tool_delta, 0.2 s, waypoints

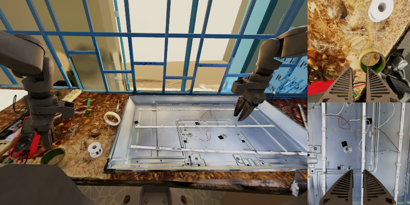R 449 439 483, 0 100 0, -3 0 100, 29. L -439 459 328, -26 96 -10, 40 1 -91, 40. Base. Camera 545, 1 59 81, 100 -1 0

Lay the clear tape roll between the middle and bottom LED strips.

R500500500500500500501 L500502512499501499501 B500500500
